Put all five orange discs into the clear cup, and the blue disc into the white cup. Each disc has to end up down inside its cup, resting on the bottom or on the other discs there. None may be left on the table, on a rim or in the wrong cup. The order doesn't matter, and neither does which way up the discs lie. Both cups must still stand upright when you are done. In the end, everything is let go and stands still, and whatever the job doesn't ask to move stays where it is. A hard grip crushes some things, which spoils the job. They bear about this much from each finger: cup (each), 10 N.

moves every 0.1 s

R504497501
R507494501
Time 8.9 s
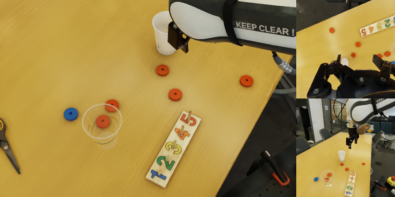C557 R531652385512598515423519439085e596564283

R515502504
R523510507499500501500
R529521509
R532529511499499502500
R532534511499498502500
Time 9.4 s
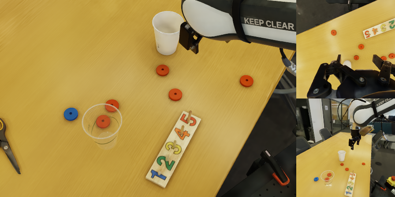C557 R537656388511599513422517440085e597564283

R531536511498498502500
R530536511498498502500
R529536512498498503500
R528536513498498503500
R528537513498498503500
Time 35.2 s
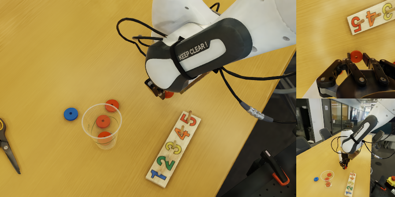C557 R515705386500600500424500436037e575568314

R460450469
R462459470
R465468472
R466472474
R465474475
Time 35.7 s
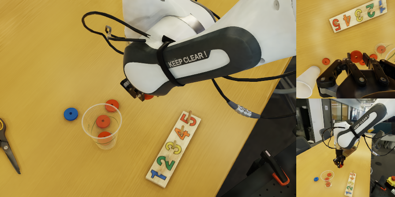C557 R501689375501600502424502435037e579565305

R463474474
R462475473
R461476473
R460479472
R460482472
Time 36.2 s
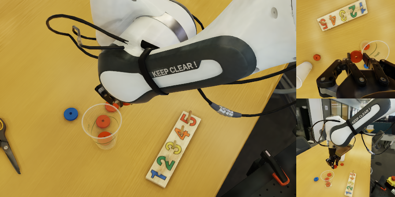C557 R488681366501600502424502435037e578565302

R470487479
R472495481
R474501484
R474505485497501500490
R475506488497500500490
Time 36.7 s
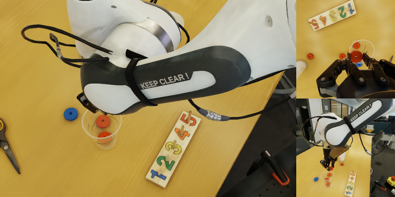C557 R481679359500600502424501436037e577565302

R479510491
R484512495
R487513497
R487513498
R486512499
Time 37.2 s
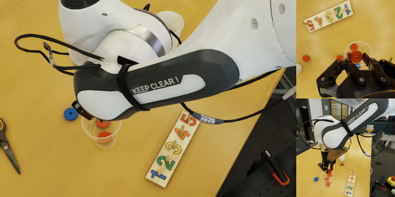C557 R479682357501600500424501435037e574566304

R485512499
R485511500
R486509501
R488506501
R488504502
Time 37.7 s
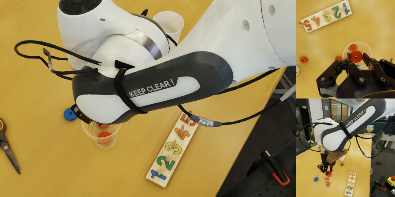C557 R478684356501600500423501436037e572566305

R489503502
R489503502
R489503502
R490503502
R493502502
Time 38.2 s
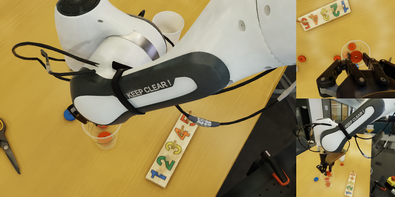C557 R476685356500600500424500435037e572567306

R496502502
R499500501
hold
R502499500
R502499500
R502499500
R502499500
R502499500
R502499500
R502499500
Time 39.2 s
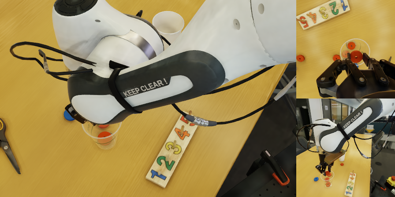C557 R475685357500600500424500435037e570567307

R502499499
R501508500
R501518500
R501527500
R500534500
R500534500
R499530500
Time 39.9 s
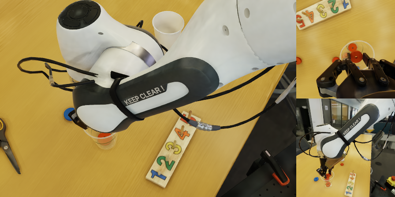C557 R475692357500600500424500435037e568568309

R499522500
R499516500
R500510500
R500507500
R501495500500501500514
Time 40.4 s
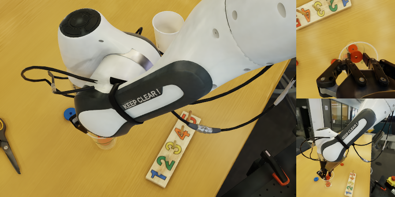C557 R475697357500600500424500435037e566569311

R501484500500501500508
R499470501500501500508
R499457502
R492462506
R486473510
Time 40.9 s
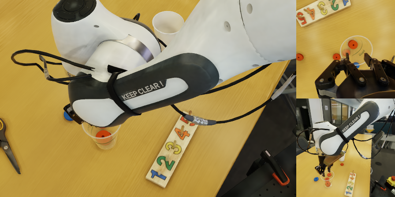C557 R473687359499600502423501436044e568568309

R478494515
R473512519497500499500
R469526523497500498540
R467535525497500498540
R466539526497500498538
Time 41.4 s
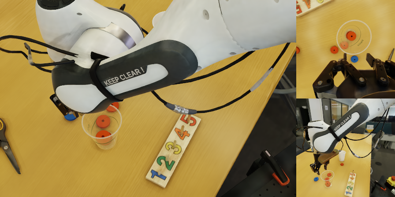C557 R465689365499600501423500436061e562572315

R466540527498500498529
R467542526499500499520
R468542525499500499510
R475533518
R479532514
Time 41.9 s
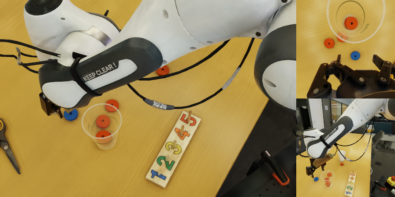C557 R456701373500600500424500435085e552581325

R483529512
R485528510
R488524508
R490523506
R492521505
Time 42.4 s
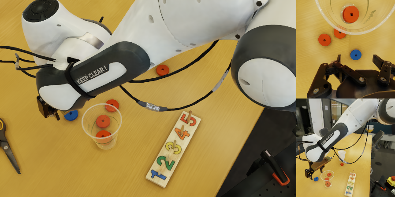C557 R453709375500600499424499436085e548586329

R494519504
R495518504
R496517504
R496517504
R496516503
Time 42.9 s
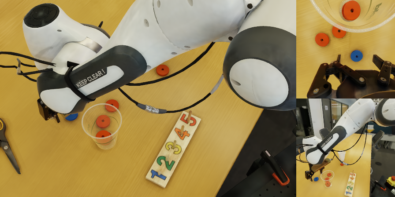C557 R452713375500600499424499436085e546588330

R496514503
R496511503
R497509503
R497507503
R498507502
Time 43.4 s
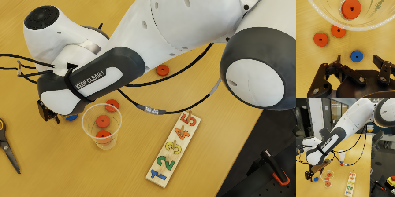C557 R452714376500600499424499436085e545589331

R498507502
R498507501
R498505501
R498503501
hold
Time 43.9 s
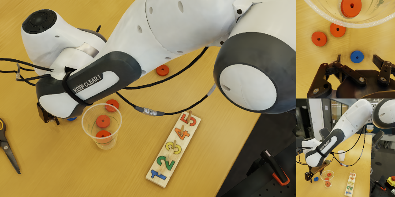C557 R451716376501600500424500435085e544590331

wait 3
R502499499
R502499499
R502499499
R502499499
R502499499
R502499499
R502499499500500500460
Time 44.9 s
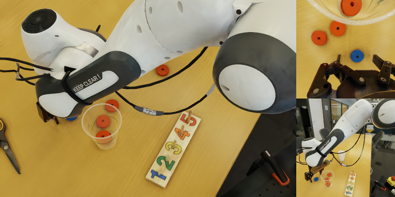C557 R451716376500600500424500436084e543590331

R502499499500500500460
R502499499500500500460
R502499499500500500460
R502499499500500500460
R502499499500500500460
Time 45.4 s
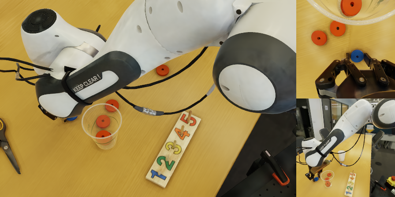C557 R451716376500600500424500436043e543590331

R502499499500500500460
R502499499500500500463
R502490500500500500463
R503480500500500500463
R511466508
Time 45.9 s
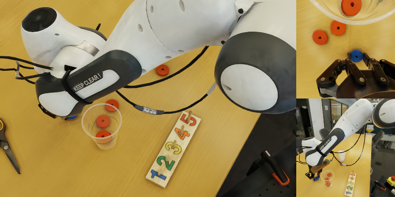C557 R451714377500600501423500436037e545589330

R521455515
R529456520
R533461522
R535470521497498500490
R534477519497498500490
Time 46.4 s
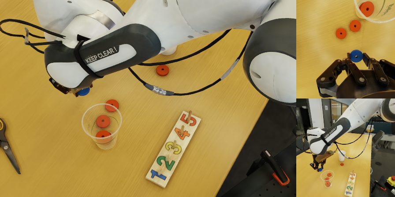C557 R460701386501600503422502437037e552583328

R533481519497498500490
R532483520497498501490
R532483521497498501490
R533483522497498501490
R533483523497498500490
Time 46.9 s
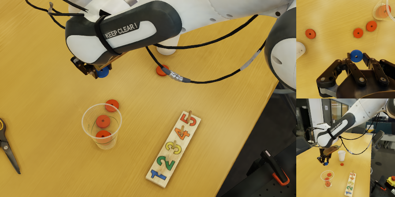C557 R473694397501600503422502437037e559579328

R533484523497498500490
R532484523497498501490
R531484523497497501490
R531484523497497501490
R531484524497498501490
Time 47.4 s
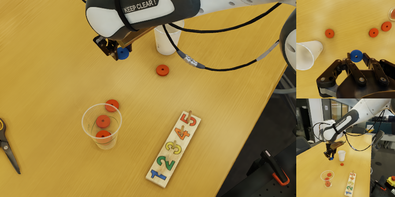C557 R487689408501600502422503437037e564576329

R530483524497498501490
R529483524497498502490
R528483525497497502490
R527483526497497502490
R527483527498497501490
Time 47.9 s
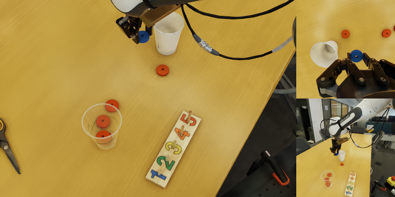C557 R500685418502600502422503437037e569575329

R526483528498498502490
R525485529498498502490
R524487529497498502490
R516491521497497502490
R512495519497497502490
